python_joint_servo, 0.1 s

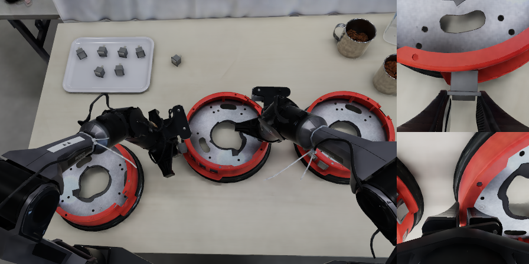R joints 36 110 -64 -16 38 49, 331 -100 63, 25 -2 -97, 3 100 -1, 8. L joints -22 99 -48 -27 33 72, 279 128 66, 12 -31 -94, -95 -31 -2, 24. Camera 0 1 853, 38 8 -92, 6 -100 -7
right.servo_j([0.624, 1.913, -1.116, -0.271, 0.656, 0.859])
right.gripper.move(0.008)
left.servo_j([-0.382, 1.731, -0.833, -0.468, 0.582, 1.253])
left.gripper.move(0.024)

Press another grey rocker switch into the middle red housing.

right.servo_j([0.622, 1.936, -1.111, -0.273, 0.652, 0.877])
right.gripper.move(0.000)
left.servo_j([-0.368, 1.731, -0.853, -0.467, 0.611, 1.250])
left.gripper.move(0.018)
